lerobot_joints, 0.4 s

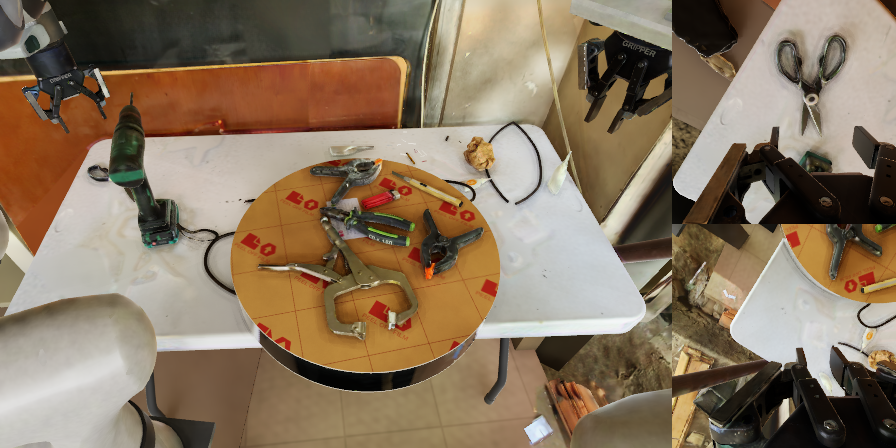R joints 14 -26 -14 -131 -7 107 50, 422 -321 343, -1 0 -100, 73 69 -1, 31. L joints 27 30 1 -90 -3 113 164, 589 599 163, -8 -9 -99, 71 -70 1, 73. Camera -116 -4 694, 66 7 -75, 10 -100 -1
{"right_j1.pos": 14.1, "right_j2.pos": -25.5, "right_j3.pos": -14.1, "right_j4.pos": -131.5, "right_j5.pos": -6.8, "right_j6.pos": 106.8, "right_j7.pos": 50.1, "right_grip.pos": 35, "left_j1.pos": 27.2, "left_j2.pos": 29.6, "left_j3.pos": 0.5, "left_j4.pos": -90.0, "left_j5.pos": -3.3, "left_j6.pos": 112.6, "left_j7.pos": 163.6, "left_grip.pos": 83}

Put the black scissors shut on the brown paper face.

{"right_j1.pos": 14.1, "right_j2.pos": -25.5, "right_j3.pos": -14.1, "right_j4.pos": -131.5, "right_j5.pos": -6.8, "right_j6.pos": 106.8, "right_j7.pos": 50.1, "right_grip.pos": 35, "left_j1.pos": 30.8, "left_j2.pos": 36.8, "left_j3.pos": -5.0, "left_j4.pos": -90.9, "left_j5.pos": 0.7, "left_j6.pos": 119.1, "left_j7.pos": 163.2, "left_grip.pos": 83}
